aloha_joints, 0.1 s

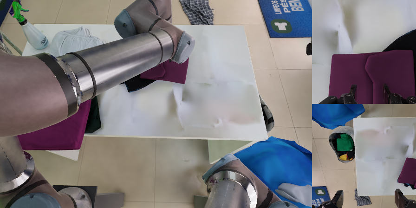R joints 44 -126 111 -94 -71 -42, 371 -375 409, 45 1 -89, 1 100 1, 88. L joints 51 -63 90 -119 -94 -31, 579 -12 109, -1 -8 -100, 13 99 -8, 47. Camera 76 -3 749, 41 3 -91, 3 -100 -2
[0.893, -1.102, 1.577, -2.078, -1.645, -0.537, 0.54, 0.761, -2.199, 1.940, -1.638, -1.236, -0.733, 1.00]

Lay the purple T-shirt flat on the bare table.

[0.893, -1.098, 1.579, -2.086, -1.645, -0.545, 0.36, 0.761, -2.199, 1.940, -1.638, -1.236, -0.733, 1.00]
